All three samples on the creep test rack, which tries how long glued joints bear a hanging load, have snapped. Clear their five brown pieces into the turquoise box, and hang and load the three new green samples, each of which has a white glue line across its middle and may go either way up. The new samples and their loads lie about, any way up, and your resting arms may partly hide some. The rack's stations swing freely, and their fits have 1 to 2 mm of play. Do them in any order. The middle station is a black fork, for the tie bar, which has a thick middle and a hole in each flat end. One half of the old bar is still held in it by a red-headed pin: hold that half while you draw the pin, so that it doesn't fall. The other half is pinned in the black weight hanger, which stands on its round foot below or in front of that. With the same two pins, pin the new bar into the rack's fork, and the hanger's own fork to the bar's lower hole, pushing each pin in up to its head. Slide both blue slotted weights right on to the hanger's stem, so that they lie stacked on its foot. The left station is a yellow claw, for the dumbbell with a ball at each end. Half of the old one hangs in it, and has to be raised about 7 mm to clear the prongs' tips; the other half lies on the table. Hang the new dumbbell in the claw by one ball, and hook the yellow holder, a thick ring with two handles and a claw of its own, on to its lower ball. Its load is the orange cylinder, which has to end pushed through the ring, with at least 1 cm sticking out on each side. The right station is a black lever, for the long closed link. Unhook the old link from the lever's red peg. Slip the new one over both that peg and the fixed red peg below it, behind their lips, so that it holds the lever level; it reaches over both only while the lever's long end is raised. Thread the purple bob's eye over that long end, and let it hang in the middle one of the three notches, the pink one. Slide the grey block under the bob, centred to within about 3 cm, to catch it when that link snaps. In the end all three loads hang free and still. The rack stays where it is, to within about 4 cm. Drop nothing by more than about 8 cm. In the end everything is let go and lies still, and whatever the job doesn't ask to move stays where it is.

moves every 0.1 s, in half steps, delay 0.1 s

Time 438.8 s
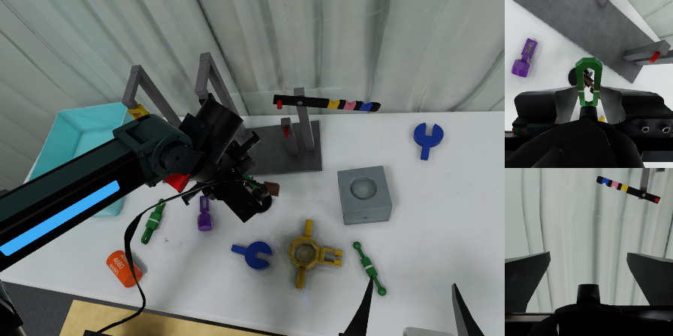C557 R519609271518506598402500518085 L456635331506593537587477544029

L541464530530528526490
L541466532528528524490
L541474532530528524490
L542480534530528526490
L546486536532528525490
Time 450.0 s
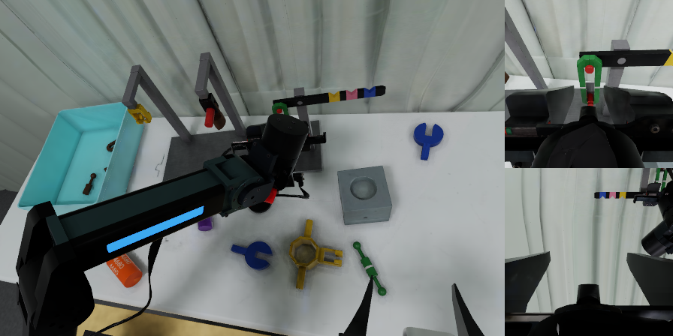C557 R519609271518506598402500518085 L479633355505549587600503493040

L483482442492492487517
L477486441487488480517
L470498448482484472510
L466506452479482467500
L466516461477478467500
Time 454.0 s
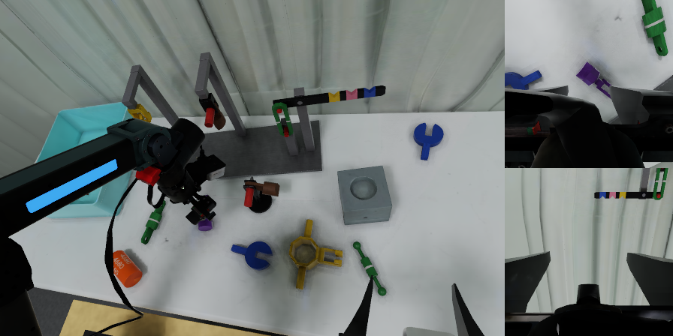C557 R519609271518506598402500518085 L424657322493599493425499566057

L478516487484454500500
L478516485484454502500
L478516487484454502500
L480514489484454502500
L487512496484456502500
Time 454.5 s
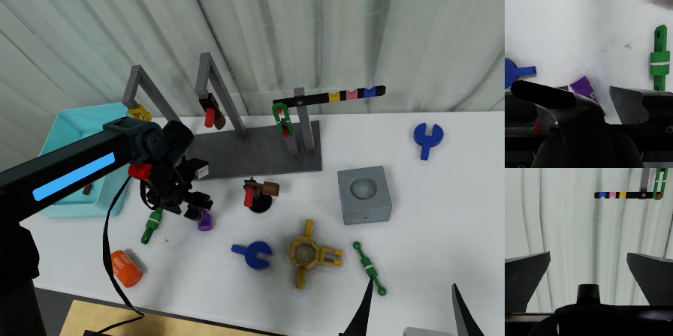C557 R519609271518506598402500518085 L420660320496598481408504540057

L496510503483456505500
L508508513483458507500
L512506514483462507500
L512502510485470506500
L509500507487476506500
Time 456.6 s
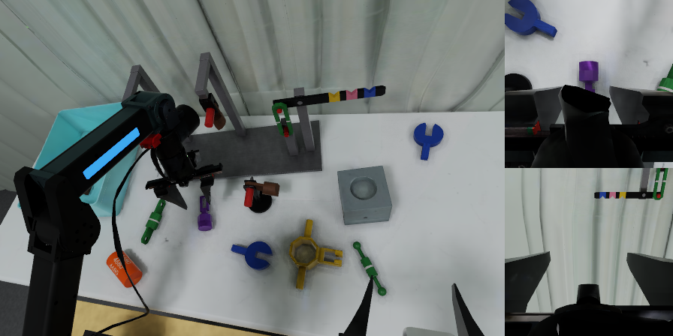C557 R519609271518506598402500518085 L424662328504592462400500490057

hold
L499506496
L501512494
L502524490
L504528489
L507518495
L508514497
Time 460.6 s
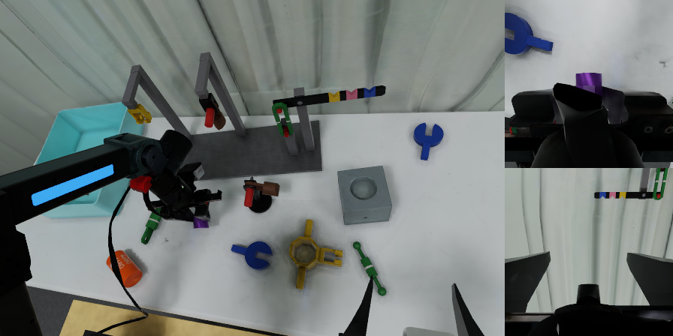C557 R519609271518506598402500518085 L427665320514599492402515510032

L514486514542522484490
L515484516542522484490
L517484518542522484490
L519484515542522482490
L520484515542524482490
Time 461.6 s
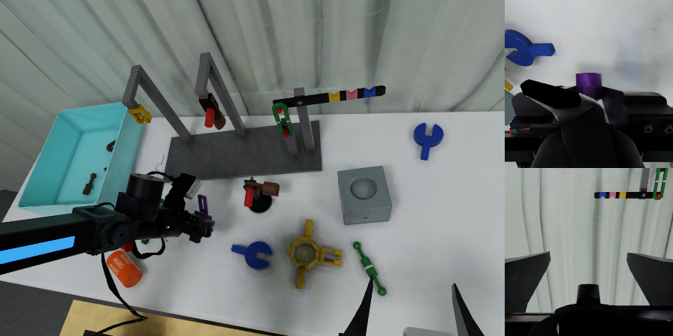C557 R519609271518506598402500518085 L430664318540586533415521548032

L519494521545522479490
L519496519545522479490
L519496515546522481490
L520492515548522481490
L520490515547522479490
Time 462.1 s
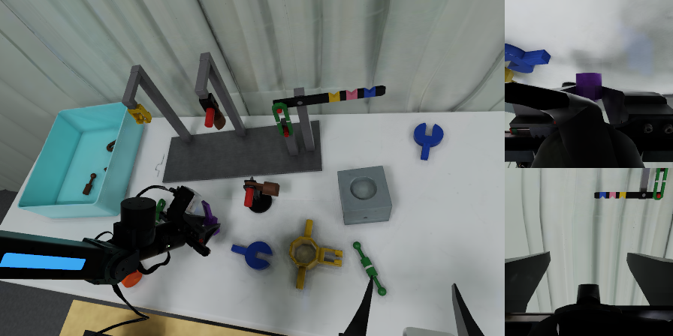C557 R519609271518506598402500518085 L433667319556568547426516565032

L518490513547522479490
L518488511548522481490
L514484510534514487490
L509484509527510490490
L507490505523510490490
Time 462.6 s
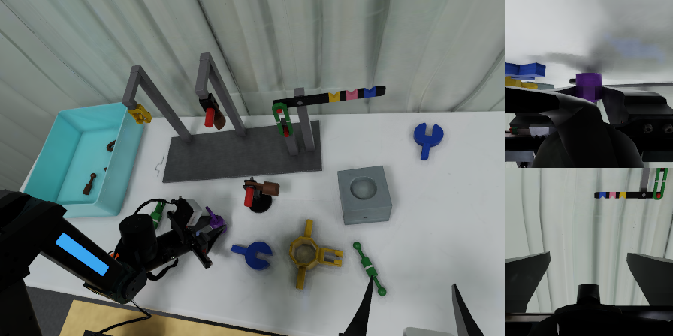C557 R519609271518506598402500518085 L436669320569549553436507577032

L507498503521510491490
L507496503519508493490
L505496503515504494490
L500494502510502497490
L500494500506502499490
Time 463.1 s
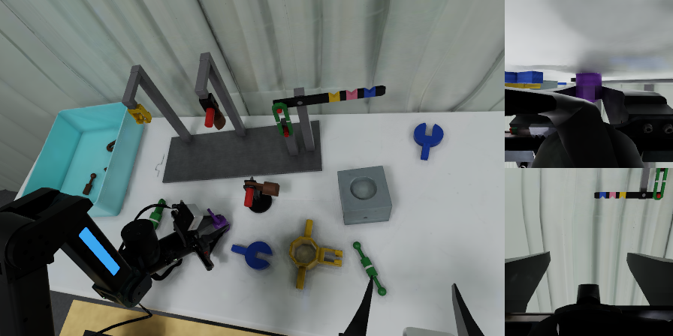C557 R519609271518506598402500518085 L437671320574540554440502580032

L498494500
L498496500
L498496500
L498494500
L498494498
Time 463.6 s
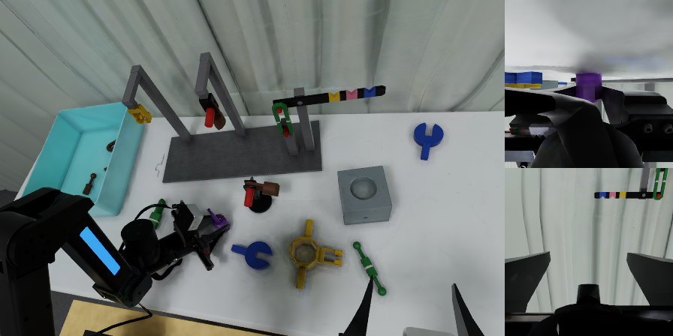C557 R519609271518506598402500518085 L437671321574540554441501580032

L500496500
L502496502
L502496502
hold
hold
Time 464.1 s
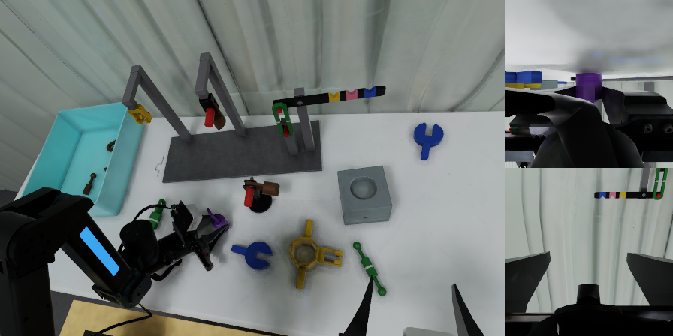C557 R519609271518506598402500518085 L437670321574539554441500580032

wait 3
L502502500
L504506499
L504508499
L504506501500498500490
L502506500
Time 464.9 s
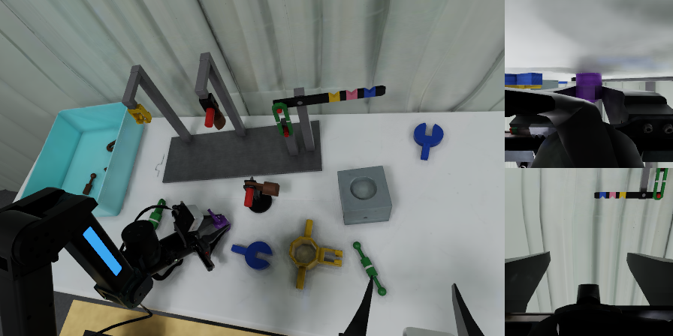C557 R519609271518506598402500518085 L437671321575539554441500581032

L500506500
L498506500
L498506500
L498506500
L496506501
L496506501
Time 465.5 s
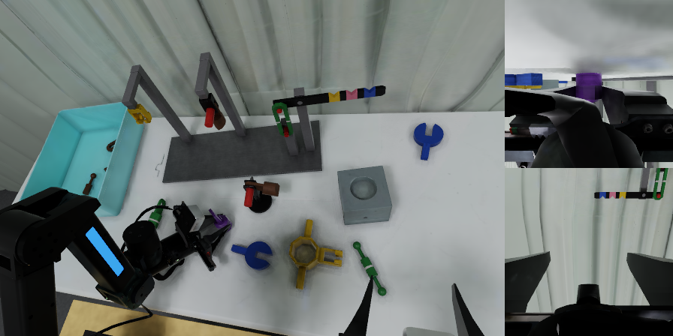C557 R519609271518506598402500518085 L438671321575538555441499581032

L498506500
L498504500
L498504498
L500500500500500500490
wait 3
R491506505498498500472 L500500500500500500514
R481514511498494500472 L500500500500500500514
R465528522496490499483 L498500498500500500512
R454536529496486499500 L497494496
R463520522494490499500 L497492496
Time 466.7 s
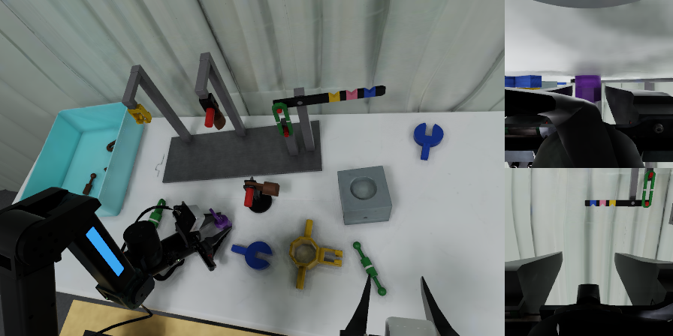C557 R513614274512510599401500512057 L438672321574539555440500580044

R487500510 L500492500
R500494502 L502490502
L502490502
L502490502
L502490502
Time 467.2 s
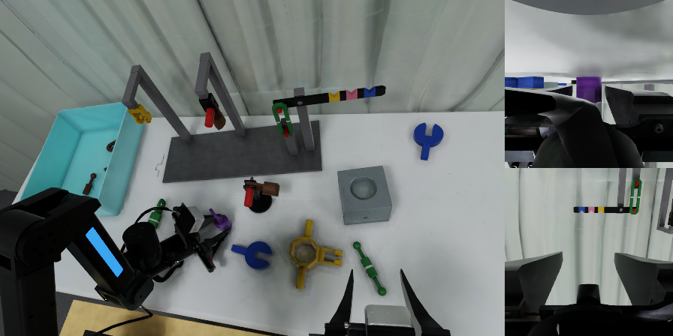C557 R510615275509512599400500509057 L437672320573540555440500580044

L500492502
L500496502
hold
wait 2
R496498513 L498498498
R493494523 L493496495
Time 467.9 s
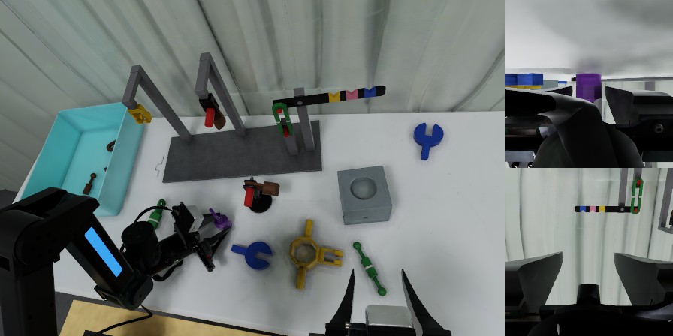C557 R510616276509512599400500509057 L437671320574538555440500580044

R483484545 L482492487
R475474562 L473488482
R483474545508500501500 L482490487
R476484540506496501500 L476480486502496502500
R459506547500490500500 L463472481500492502500
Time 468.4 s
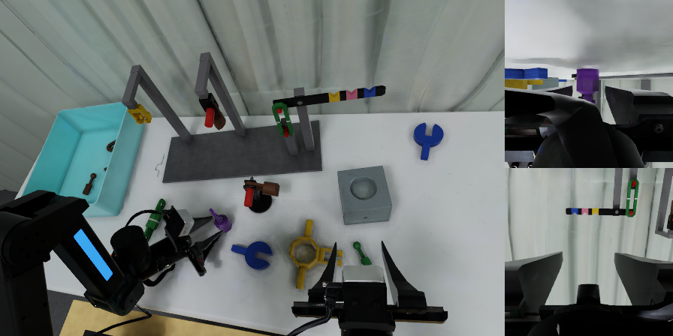C557 R506615285508513599400501508057 L433669317574538555440501580044

R460510542500490500500 L461472486500492502500
R458514533502488500500 L458466490500488502500
R452526528500486500500 L454460489498482502500
R445536525496482501500 L448458492496478503500
R443534523498482500500 L447456496494474503500
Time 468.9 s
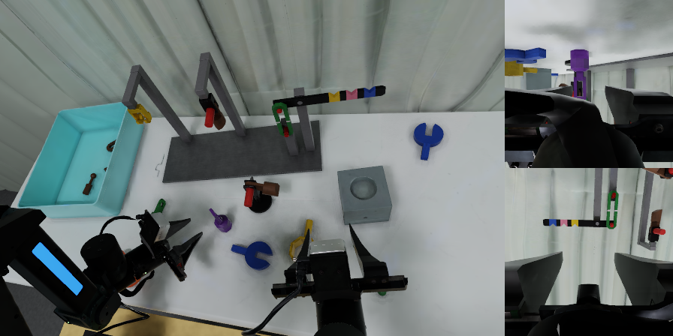C557 R496622294499518598400502499057 L423659314568538563432499574044

R441538523498480500500 L443456497492470501500
R439542521496480499500 L443456495492470501500
R439542521496480499500 L441458495490468503500
R438544519496480499500 L440458493490468503500
R440546519494480501500 L440460493488468504500
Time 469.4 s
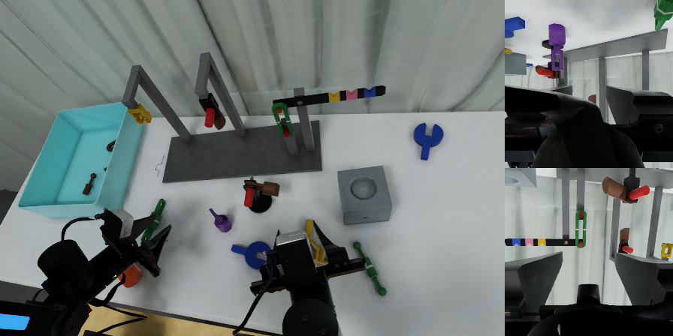C557 R482632299485522596401503484057 L411644314552538576418499557044

R440546519494478501500 L440462491488470502500
R440548519494478499500 L440462491488470502500
R440550517494478499500 L442460493488468502500
R440550517494480499500 L442456493490468502500
R440552515491480497500 L440456493490468502500
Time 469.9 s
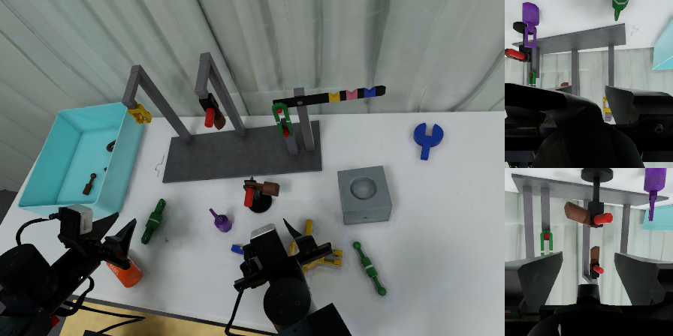C557 R468643305470527592405503469057 L398632312533541585407500537044

R442552515491478497500 L440454493490468503500
R441556513490478498500 L446456494492472503500
R441560513490478498500 L450460493492474501500
R445556510490480498500 L455464495494476501500
R464542505491486497500 L469476497496482501500
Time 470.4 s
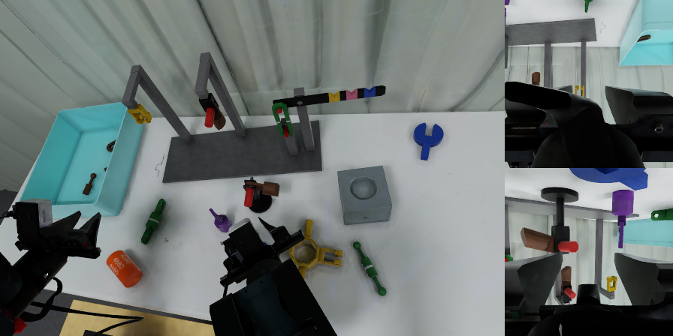C557 R454654310457531585411502454057 L386620311514545588401500516044

R472536502493488497500 L479484497496488501500
R472536502493490497500 L484486498498492502500
R472536500491488497500 L486484500500492502500
R476532500493490497500 L488486500500492502500
R482528499493492497500 L488486502500494502500
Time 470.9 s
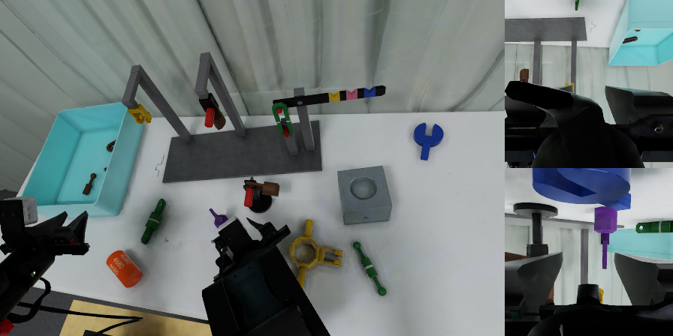C557 R447660312451534580415501447057 L383618310508547588400500509044

R485526496494494499500 L490488502
R487524496494494499500 L492490501
R489524496494494499500 L496492501
R487522496494494499500 L498492500
R487522496496494499500 L498492502
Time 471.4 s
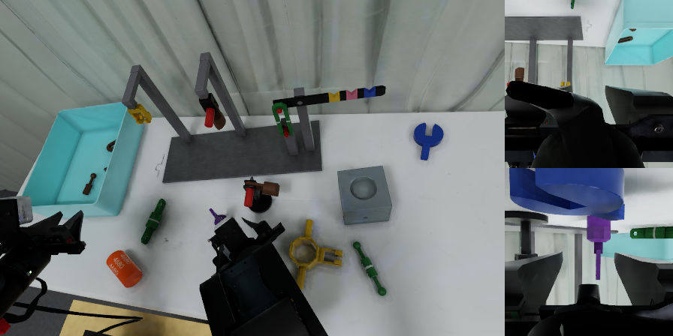C557 R444663313448536578417501444057 L381616310506547588400500507044

R491520495496494499500 L498494502
R497516494496496499500 L498496500
R499512494
R501514494
R501512494
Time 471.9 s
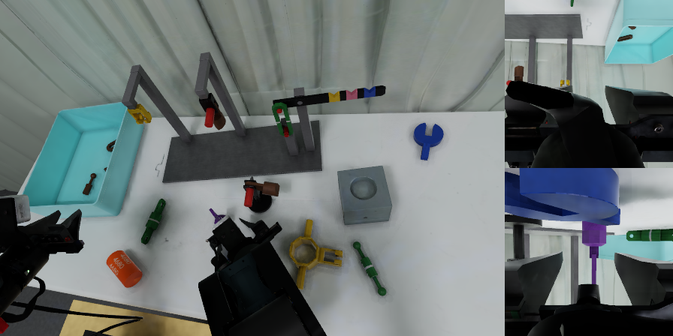C557 R443664314447536577418501443057 L381616310506547588400500507044

R501512494
R501510496
R501508496
R502504498
hold
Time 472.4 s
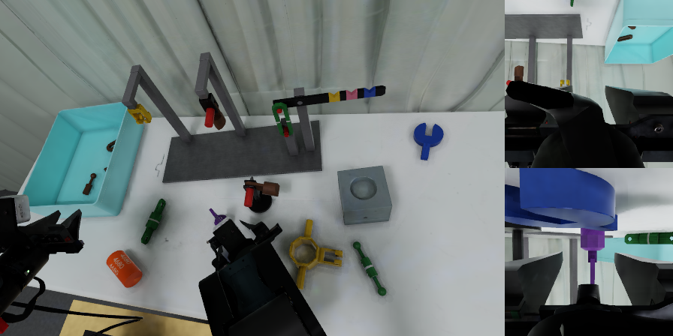C557 R443666313446537576419500442057 L381616310506547588400500507044

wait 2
R496502503
R493504507
R484510517
R479512523498500498500
R482510517
R486510514
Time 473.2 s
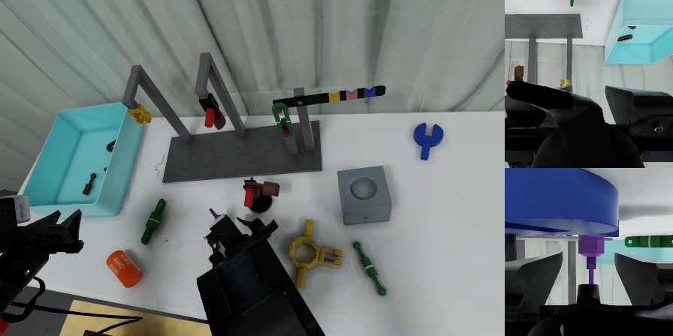C557 R440667316446538575419500441057 L381616310506547588400500507044

R488512514
R486510514
R488506514
R490506512
R492506511
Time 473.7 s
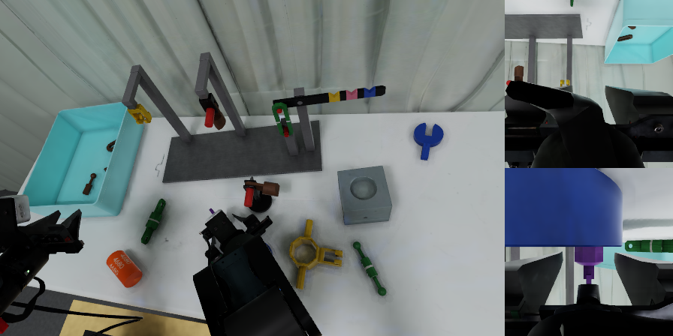C557 R437669319446539575419500441057 L381616310506547588400500507044

R494506511
R495504509
R495504507
R497502505
hold
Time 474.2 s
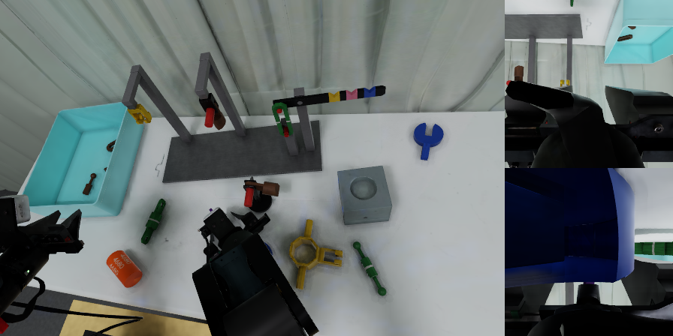C557 R436670321446539574419500441057 L381616310506547588400500507044

R500500502500500500460
R500500502500500500460
R500500502500502500460
R500500502500502500469
R500500502500500500469
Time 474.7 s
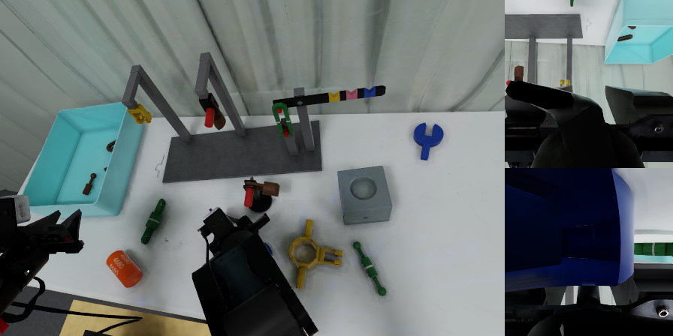C557 R436670321446539574419500441032 L381616310506547588400500507044

R500500502500500500469
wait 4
R500490500
R500480500
R513460490500502500490
R524440484502504502490
R546426473505508503490
R565426460505512503490
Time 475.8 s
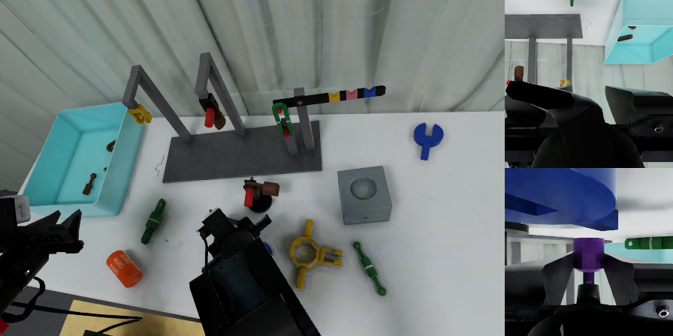C557 R439665317447542574419500442032 L381616310506547588400500507044

R569436461505514503490
R560442469507512503490
R556448469507510503490
R538460482507508503490
R544460493507508503490
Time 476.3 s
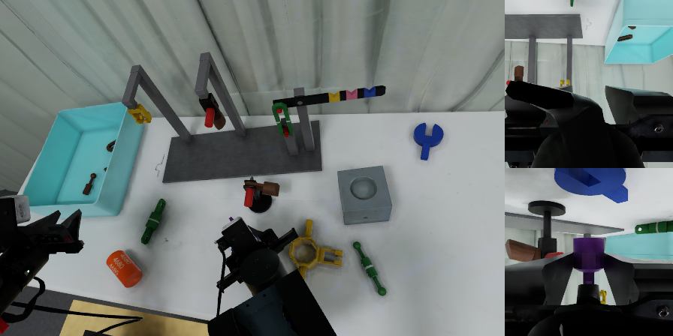C557 R455654307455542579413500450032 L381616310506547588400500507044

R556458498507512503490
R564456496507512503490
R566462506505512503490
R567466516504512501490
R568468522504512501490
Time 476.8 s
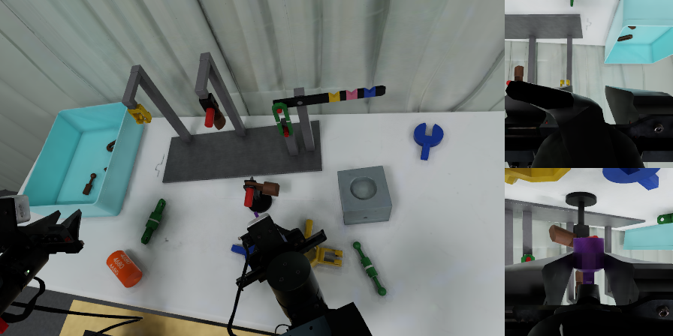C557 R468648307462541583409500458032 L381616310506547588400500507044

R543476514504506501490
R543476516504506501490
R552474520504508501490
R567468528504512499490
R546472523504508499490
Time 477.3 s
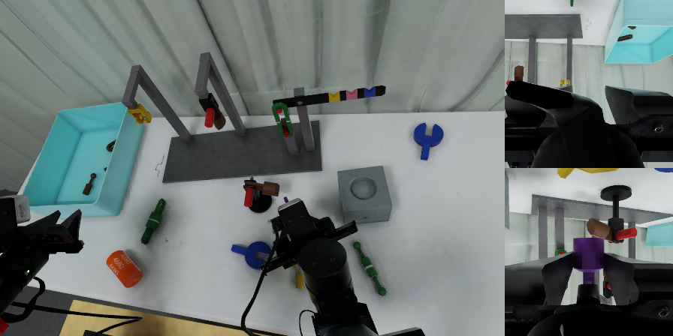C557 R482645311470541586406499467032 L381616310506547588400500507044

R544472522504506499490
R554472524504508501490
R567466528506512501490
R546472521506508499490
R544472522506506499490
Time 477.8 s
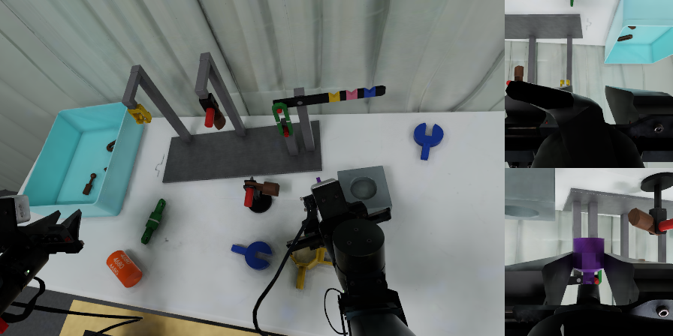C557 R496642316479541589403499477032 L381616310506547588400500507044

R555470526506508499490
R569464530506512499490
R548470521506508499490
R542472524504506499490
R551472533504508499490
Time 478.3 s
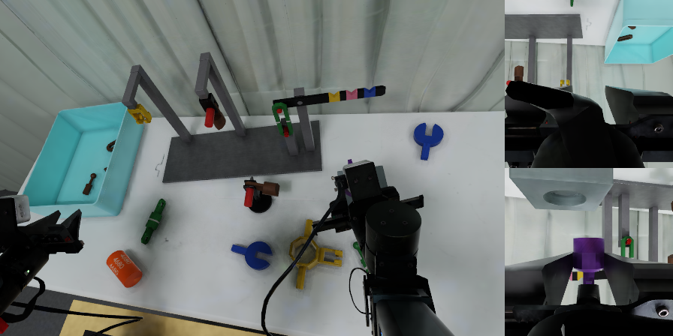C557 R509638321487541590401499486032 L381616310506547588400500507044

R565468539506510499490
R542478524504506499490
R531486534504504499490
R536488551504506499490
R544484560504508499490
